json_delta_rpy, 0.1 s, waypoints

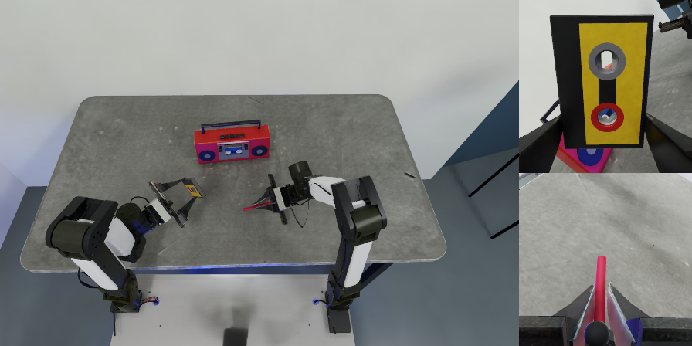R 280 -61 69, -9 88 -47, 90 27 33, 9. L 292 148 154, 69 -72 1, -55 -53 -65, 64. Camera -199 -42 981, 56 -3 -83, -1 -100 3

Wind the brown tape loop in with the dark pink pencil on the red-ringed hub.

{"right": {"position": {"x": -10.0, "y": 0.1, "z": -10.0}, "rotation": {"roll": -2.5, "pitch": 8.0, "yaw": 0.2}, "grip": 0.00}, "left": {"position": {"x": -0.8, "y": -1.1, "z": -1.8}, "rotation": {"roll": -22.7, "pitch": 22.8, "yaw": -5.2}, "grip": 0.26}}
